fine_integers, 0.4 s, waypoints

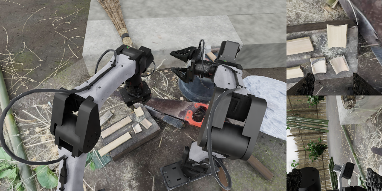R 334 -262 285, 72 67 -18, -17 -9 -98, 74. L 268 -95 164, -9 -5 -99, 9 -100 4, 44. Camera -100 7 795, 53 -18 -83, -32 -95 0
33399,-26178,28537,-16201,7580,-5644,7420,26848,-9540,16416,30881,1309,-1420,4449

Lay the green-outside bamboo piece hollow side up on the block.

33394,-26172,28537,-16192,7598,-5629,7430,25230,-3292,21315,31223,-646,1977,4528
